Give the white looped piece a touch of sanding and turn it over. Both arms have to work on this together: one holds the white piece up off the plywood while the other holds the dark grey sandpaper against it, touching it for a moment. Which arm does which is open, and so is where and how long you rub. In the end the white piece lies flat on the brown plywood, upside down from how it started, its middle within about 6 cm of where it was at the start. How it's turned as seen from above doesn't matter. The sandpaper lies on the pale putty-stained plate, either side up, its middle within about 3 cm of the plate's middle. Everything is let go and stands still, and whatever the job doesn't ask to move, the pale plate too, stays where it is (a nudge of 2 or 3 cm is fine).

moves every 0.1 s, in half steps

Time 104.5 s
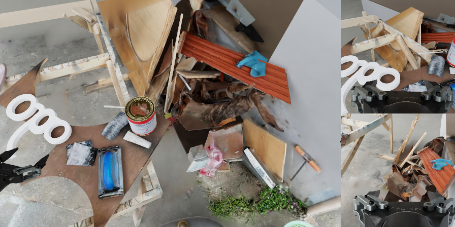C561 R647661326448559562576499565101e652628198 L395657309515557581598504479101e405621161

R474494502499500504460 L492506509498492499466
R452488503497500508460 L482512519497484498466
R412478505495498514468e501482491 L477522533494474498474
R389472507492498519487e503478492 L471528543494466498492e470468537
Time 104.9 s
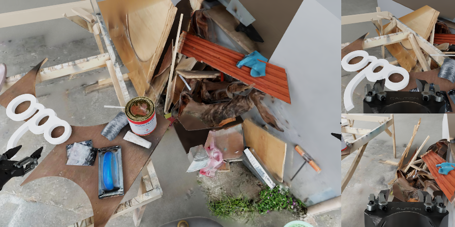C561 R635657327443556561576507564061e652627197 L389660314503559581600502496068e402620165

R372472503489496519500 L471532550492462497500e461458551
R365468507492496519500 L463534550489460498500
R359466508494496520500e505486506 L466536550491462496500
R360466506493496522500e509478511 L463536550491460496500
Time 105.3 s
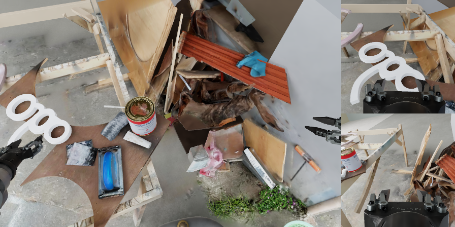C561 R609650330435550557573523564060e652626198 L381667324481564575597499525068e394614179

R362472503491494520500 L457538548487460494500
R362470503491494520500 L462536549486462493500
R361466505493496522500e517478531 L454536546484460492500
R362470503491496520500 L459538547481462489500
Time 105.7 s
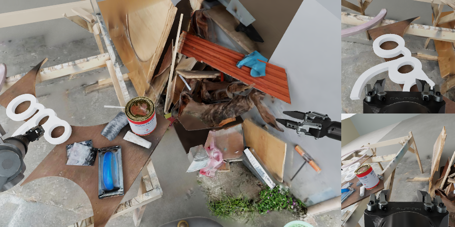C561 R582643332427542554568538563060e655623204 L374675334466573560586497552068e388607201

R364474501491496520500 L456540543479464488500
R362470500491496520500 L455538542479464488500
R376470500493496517500e523456562 L456534536482466488500
R392474499494494515500e520448562 L461528532483470489500
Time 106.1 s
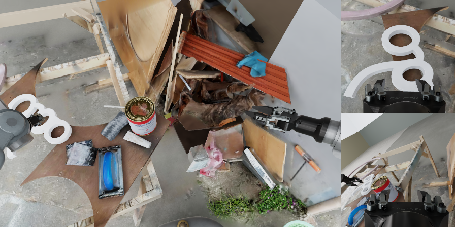C561 R557636333421533551560551561060e659619215 L368682342463584540571498571068e387602223

R426490498496496509500 L468518519490480493500
R451494498498498506500 L477510516493486495500
R475498498 L487506505497492498500
R491500496 L495500504
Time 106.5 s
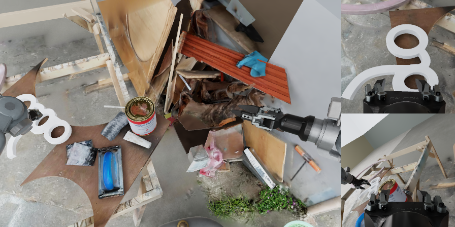C561 R549635333419531549558554561060e660615221 L364684344462586533565499576068e388601231

hold
hold
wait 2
L497506501
L498512503
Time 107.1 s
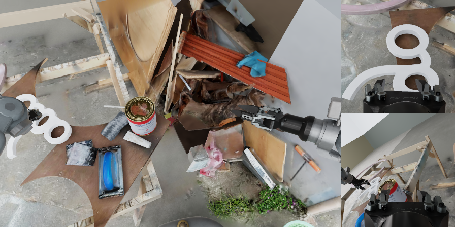C561 R548635333419531549558554561060e660615221 L364685344462586533565499576068e388601231

L495512504
L495512504
L495512504499500502500
L496512502
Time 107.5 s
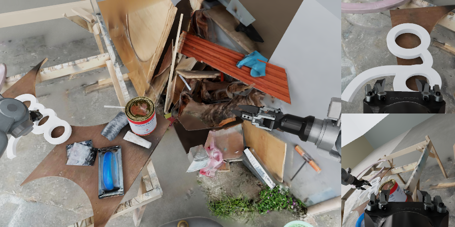C561 R548635333419531549558554561060e660615221 L363687345462586533565499576068e388602232

L498512503
L495514504
L496514502
L496512502
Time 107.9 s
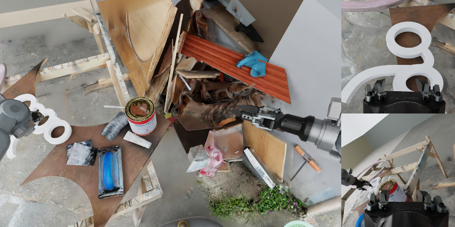C561 R548635333419531549558554561060e660615221 L363690345462586533565500576068e389602233

L496512502
L499512502
L499514502
L499514502
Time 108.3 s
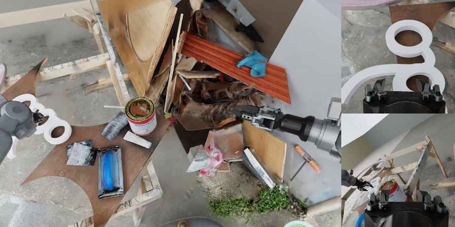C561 R548635333419531549558554561060e660615221 L362692345462586533565500576068e389603234

L497514501
L496512502
L498514503
L499512502
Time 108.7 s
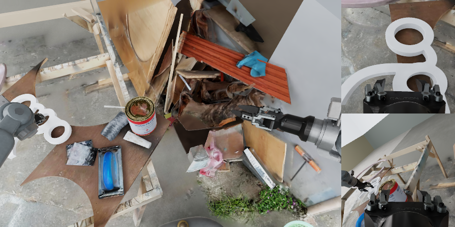C561 R548635333419531549558554561060e660615221 L362694346462586533565500576068e389603235

L500508500
hold
hold
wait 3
L499500502499502502460
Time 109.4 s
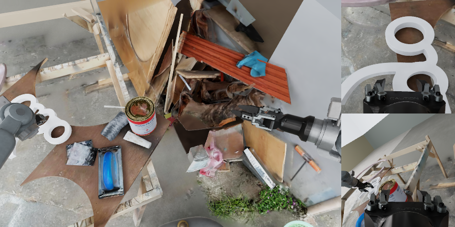C561 R548635333419531549558554561060e660615221 L362695346461586533565500576063e389604235

L499500502499502502460
L501500498498500499460
L499502494498500499461
L498504496500500500465
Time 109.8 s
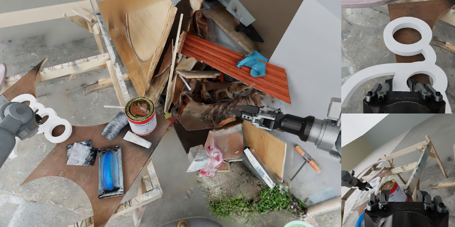C561 R548635333419531549558554561060e661615222 L362695346462586533565500576035e389603235

L498504496500500500465
L498504496499500502465
L498504496
L498504496
L498504496
L498504496
L498504496
L498504496
L498504496
L498504496
R476500503495498504500 L499482497
R452500506490498508500 L502462497
R417504509485496512500 L511426505501502498490
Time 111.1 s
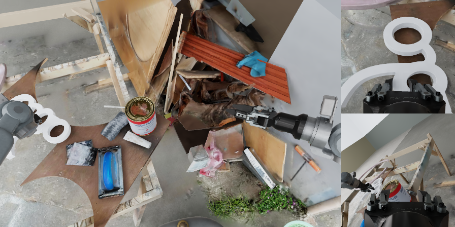C561 R542634334417530547555560559060e661613229 L362691345461587532565502576035e389602234

R392504509482494516500 L517400511504504498490
R375506509479490517500 L545398516510518500490
R373508513477492516500 L573414513512532501490
R375508517477494516500 L598432513513542499490
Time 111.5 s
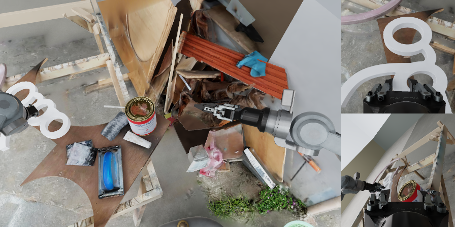C561 R517634336411525539543575550060e658606256 L372674347467585541576498565035e388600227

R375508514479492517500 L605436516516544498490
R375510517479492517500 L606438514516544498490
R375510517478494519500 L607438513516544498490
R374508518479494517500 L605436513516544498490
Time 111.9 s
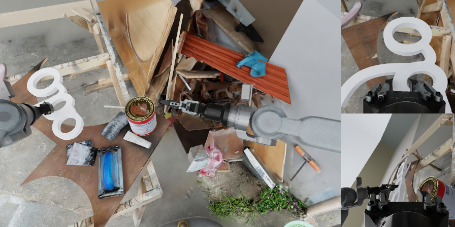C561 R491636339407518531530587539060e644602284 L393663349484581557592492538035e387600218

R373508520480492515500 L603438512516544498490e500488471
R374510525483492515500 L601436511516544498490e505456475
R377516528484492513500e399552588 L601440508514544500490
R392518528486494510500e411562567 L589454505512538501490
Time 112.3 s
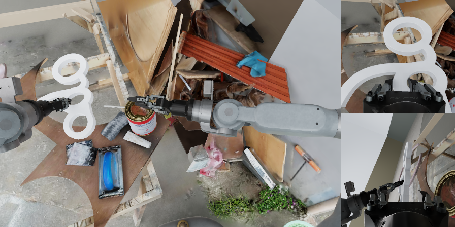C561 R466638342403512522518594528060e625607304 L413651351504574567599488507035e387593214

R406518528488494511500 L580460504509534501490
R434512523493496507500 L555468504507524500490
R456510518495498504500 L535474505506516502490
R479500513 L516488501504508501490
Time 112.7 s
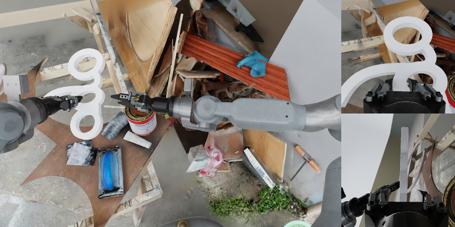C561 R454641345402509519513596524060e614613311 L423647352515571568599488491035e388589213

R492500504e494516501 L509490501
R498496503e501512498 L503492502e503488499
L502490504e503488502
L503492502
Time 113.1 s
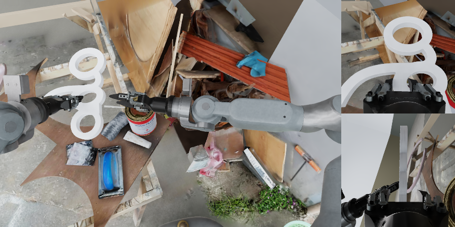C561 R453640345402509519513596523060e613615311 L424646352515571569599488490035e389588213

L502494501
hold
hold
hold
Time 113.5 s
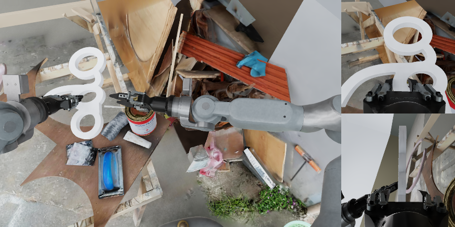C561 R453640345402509519513596523060e613615311 L424646352515571569599488490035e389588213

hold
hold
R484500502
R471500504
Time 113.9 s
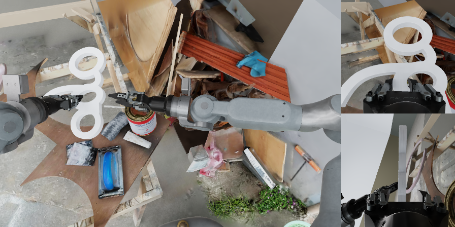C561 R451640346402509519513596524060e611615312 L424646352515571569599488490035e389588213

R451500508502500501500
R442502514
R443504512e448526516
R451506515e455528513
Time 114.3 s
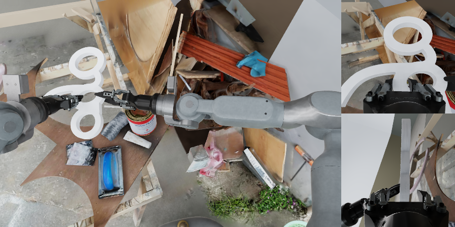C561 R440640347402508519513596525060e602618316 L424645352515571569599488490035e389588213

R466506511
R477504506
R491502506
R496502502
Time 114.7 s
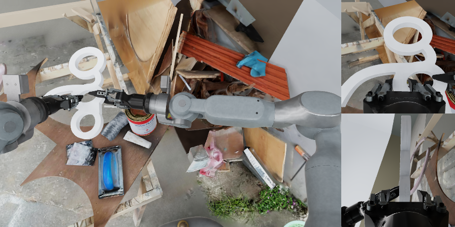C561 R436641348402508519513596525060e598619317 L424645352515571569599488490035e389588213

hold
hold
hold
R500502500500500500460
R500500500500500500460
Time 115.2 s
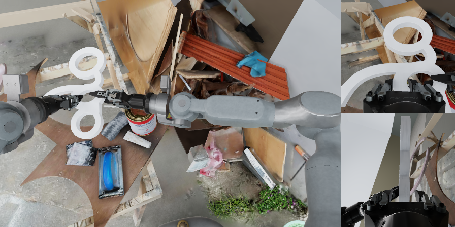C561 R436641349402508519513596525040e598620317 L424645352515571569599488490035e389588213

R500500500500500500460
R500500500500500500469
R500500500500500500480
R500500500500500500480
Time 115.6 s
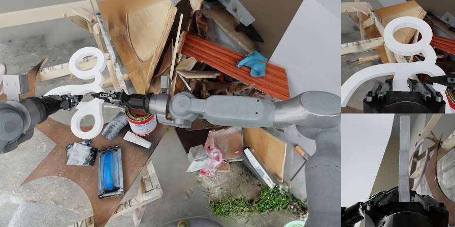C561 R436641349402508519513596525020e598620317 L424645352515571569599488490035e389588213

R500500500500500500480
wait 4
L500500500500500500529
L500500500500500500530
L500500500500500500527
L500502500500500500510
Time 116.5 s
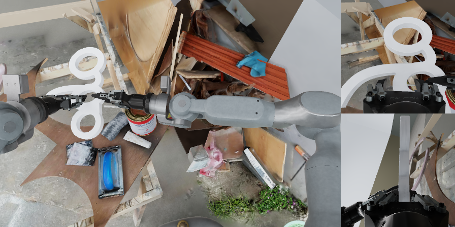C561 R436641349402508519513596524020e598620317 L424645352515570569599488490063e389588213

hold
hold
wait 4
L499488494
L497478491
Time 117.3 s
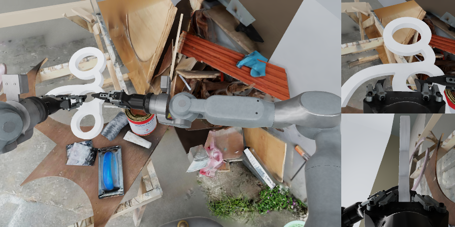C561 R436641349402508519513596524020e598619317 L424644351515570569599488490063e389586212

L494460481e516444480
L495456472497502501500e526422472
R514492512511500498490 L503474446496512509500
R529484522521502497490 L512502421493522514500
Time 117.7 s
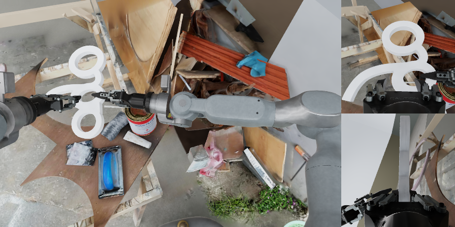C561 R438640350402508520514595529020e599618316 L424637343517572568598492484063e393576205

R553476543535504495490e538476490 L527530414491530513500e527456446
R564472551544502492490 L528542420493532514500
R567468558550502490490 L529568450492528512500
R563470557554504491490 L535582480493524507500e510470531
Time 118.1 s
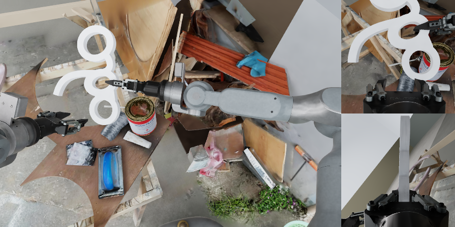C561 R449634359403506523519579558020e607612314 L430647331524576560593499463063e395572200

R556478550557504488490 L530588506492520504500e515452563
R548482543559504487490 L521588519494516505500
R541482540561504486490 L516584530496512502500
R537488535561504486490 L517582531496512502500e510482592
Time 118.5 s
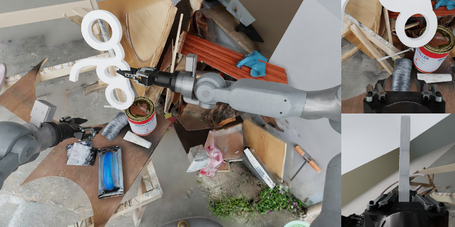C561 R458629367404503527525545586020e611605312 L436665335529579553588500452063e397567215

R537488535561504486490 L516580533496512502500e514484597
R540494541559506484490 L515582532495512504500
R541500547553508486490 L511574530496512502500
R540506544546508485490 L511562530498510503500
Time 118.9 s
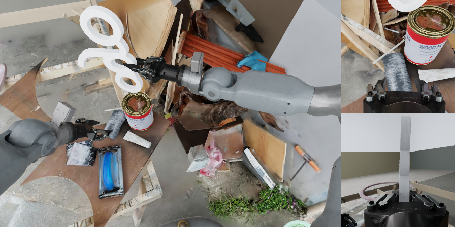C561 R463627373404500530530504595020e613600311 L440681340533581548583499444063e399567232

R528504526531504490490 L504542522499506502500
R518496517521502495490 L502526516499504502500
R509498511511502498490 L498510511
R506502509 L497500508
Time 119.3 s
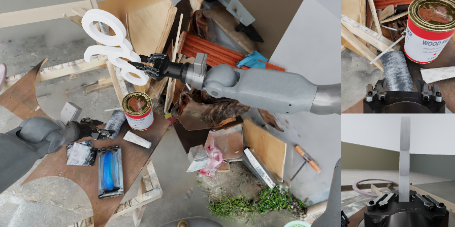C561 R466626375405500530530491595020e613599311 L441686342534582546582499442063e400568239

R505502506 L497498505e495506497
R505502503 L498498503e495508497
R505502503 L496498502
R505502503 L495500504
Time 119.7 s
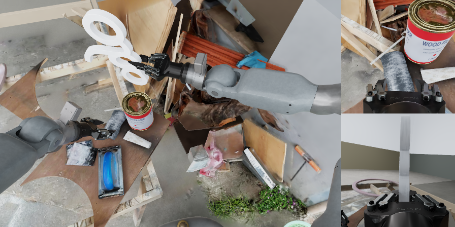C561 R466627375405500531531490595020e613599311 L441686343534582546581499442063e400569238

L496500502
hold
hold
hold
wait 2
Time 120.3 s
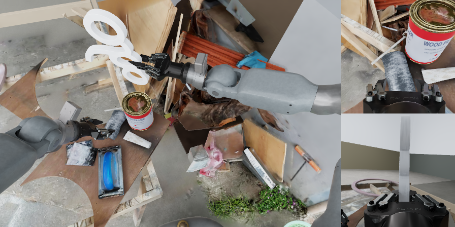C561 R467627376405500531531490595020e613599311 L441686343533582546582499442063e399569238

L501502503500494500522
L501506506500486500522
L505508503500484500516
L506508502500486500505
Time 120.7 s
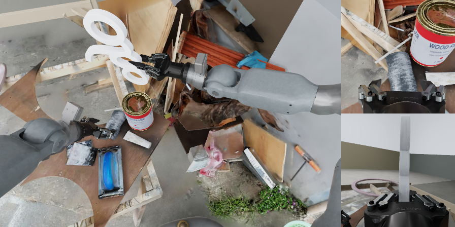C561 R467627376405500531531490595020e613599311 L440687344528582550587500450085e399569238

L506510502501490498500
L508512503501492498500
L505510503500494500500
L507508505
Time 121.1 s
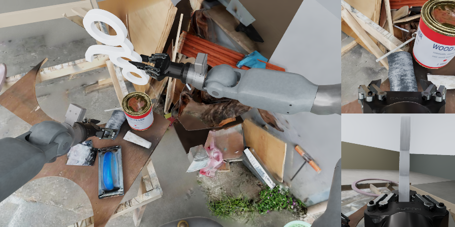C561 R467627376405500531531490595020e613599311 L441689345526582552589500455085e399571239

L507512505
L505512506
L502510508
L503510509
